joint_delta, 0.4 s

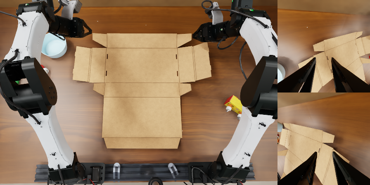R joints -7 131 109 -47 -32 -12, 524 -220 107, 34 50 -80, 26 -86 -43, 39. L joints 10 134 118 -55 33 16, 534 238 129, 36 -50 -79, -30 -86 41, 39. Camera 65 30 788, 30 0 -95, -1 -100 0

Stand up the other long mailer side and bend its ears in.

R502546598459526551501 L497571608453482452501
